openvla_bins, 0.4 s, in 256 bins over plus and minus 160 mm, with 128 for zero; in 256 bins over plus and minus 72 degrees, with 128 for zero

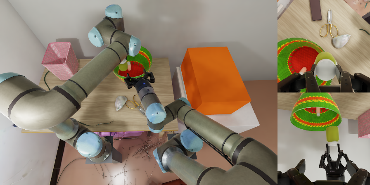R -16 -111 787, -29 -65 70, -95 25 -17, 88. L -104 -209 907, 1 48 88, -75 58 -30, 45. Camera 1082, -1 -48 -88

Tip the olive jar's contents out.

52 157 161 150 121 124 255 88 186 101 128 122 117 16
